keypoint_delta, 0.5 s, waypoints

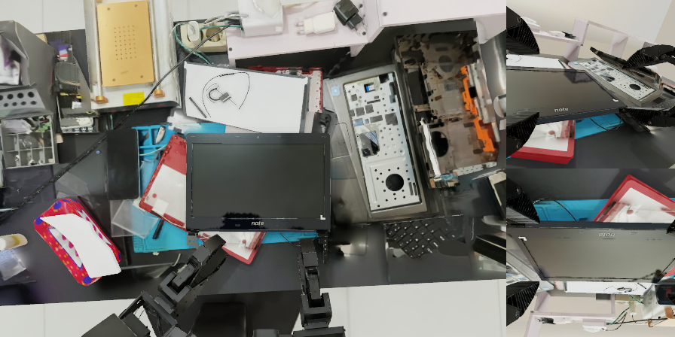R 112 965 -113, -8 52 85, -4 -85 52, 70. L -67 962 -107, 66 32 68, 2 89 -45, 69. Camera 1070, 0 100 6, 100 0 0

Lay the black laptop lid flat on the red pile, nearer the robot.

R501500499501506495500499501 L500500500500504498500496502
